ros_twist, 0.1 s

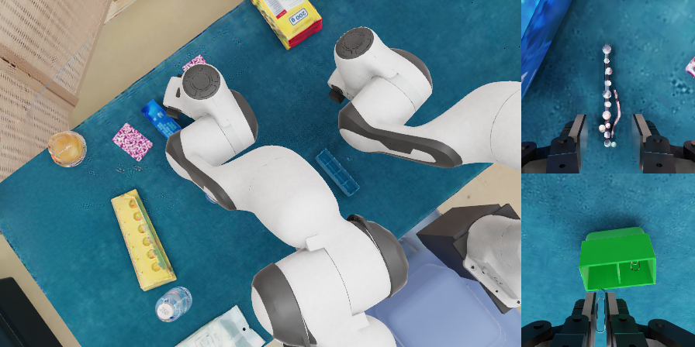R 390 -170 99, -42 -15 -90, 34 -94 0, 7. L 643 145 30, 4 4 -100, 64 -77 -1, 32. Camera 362 183 1224, 8 -5 -100, -57 -82 -1

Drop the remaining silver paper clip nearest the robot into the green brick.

right_twist: {linear: {x: 0.011, y: 0.006, z: -0.058}, angular: {x: -0.10, y: 0.30, z: 0.00}}
right_gripper: {position: 0.000}
left_twist: {linear: {x: -0.003, y: 0.006, z: -0.025}, angular: {x: 0.00, y: 0.00, z: 0.00}}
left_gripper: {position: 0.032}
